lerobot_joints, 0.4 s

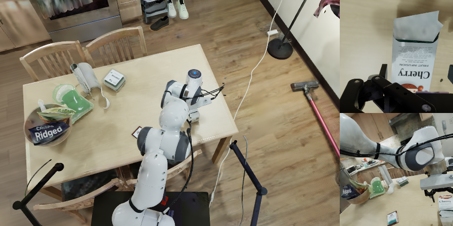R joints -15 50 -5 -79 5 128 -43, 692 -242 110, -1 0 -100, -34 94 0, 88. Camera -100 -114 1575, 45 0 -89, -1 -100 -1
{"j1.pos": -15.3, "j2.pos": 49.6, "j3.pos": -5.1, "j4.pos": -78.7, "j5.pos": 4.7, "j6.pos": 128.2, "j7.pos": -42.6, "grip.pos": 100}

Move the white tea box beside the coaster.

{"j1.pos": -15.7, "j2.pos": 54.7, "j3.pos": -4.8, "j4.pos": -76.9, "j5.pos": 5.3, "j6.pos": 131.6, "j7.pos": -41.0, "grip.pos": 100}
